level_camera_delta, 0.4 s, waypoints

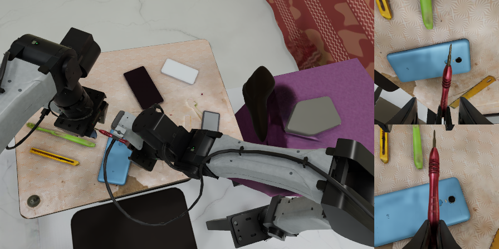R -56 637 197, -61 74 27, 39 -2 92, 8. L -134 595 218, 18 98 -9, 35 2 94, 37. Camera 728, 13 92 37, 99 -14 0

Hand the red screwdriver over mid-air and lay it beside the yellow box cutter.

R499492493502496503492 L500497500500500499501
